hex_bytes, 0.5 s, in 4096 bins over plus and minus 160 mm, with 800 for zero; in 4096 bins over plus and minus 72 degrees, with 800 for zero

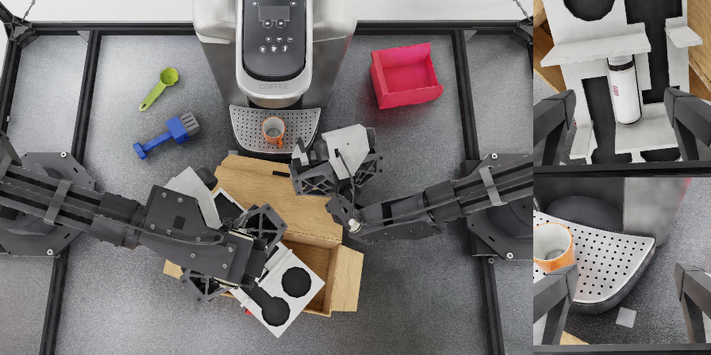R 82 691 270, -22 49 85, 96 -3 26, 67. L -63 631 62, -9 99 14, 75 -2 66, 63. Camera 815, -2 96 27, 100 2 0

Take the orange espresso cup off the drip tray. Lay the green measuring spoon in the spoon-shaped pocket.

7555608168278038150CCA737E37D77F57C8930186
